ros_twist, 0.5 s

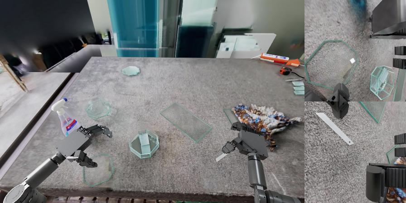R 447 -406 68, 31 20 -93, -63 77 -5, 122, tips -60 -29 152, -100 -166 147, -76 -187 143, -6 -90 65. L 393 261 102, -6 -35 -94, 99 -15 -1, 123, tips -62 50 146, -92 187 127, -70 213 122, -11 105 32. Base. Camera 58 1 730, 72 0 -69, 0 -100 -1

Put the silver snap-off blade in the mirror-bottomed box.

right_twist: {linear: {x: 0.026, y: -0.024, z: -0.053}, angular: {x: 0.00, y: 0.01, z: 0.10}}
right_gripper: {position: 0.124}
right_thumb: {thumb_x: 0.000, thumb_y: 0.000, thumb_z: 0.000}
right_index: {index_x: 0.000, index_y: 0.000, index_z: 0.000}
right_middle: {middle_x: 0.000, middle_y: 0.000, middle_z: 0.000}
right_ring: {ring_x: 0.000, ring_y: 0.000, ring_z: 0.000}
left_twist: {linear: {x: 0.000, y: 0.000, z: 0.000}, angular: {x: 0.00, y: 0.00, z: 0.00}}
left_gripper: {position: 0.124}
left_thumb: {thumb_x: 0.000, thumb_y: 0.000, thumb_z: 0.000}
left_index: {index_x: 0.000, index_y: 0.000, index_z: 0.000}
left_middle: {middle_x: 0.000, middle_y: 0.000, middle_z: 0.000}
left_ring: {ring_x: 0.000, ring_y: 0.000, ring_z: 0.000}
cmd_vel: {linear: {x: 0.000, y: 0.000}, angular: {z: 0.000}}
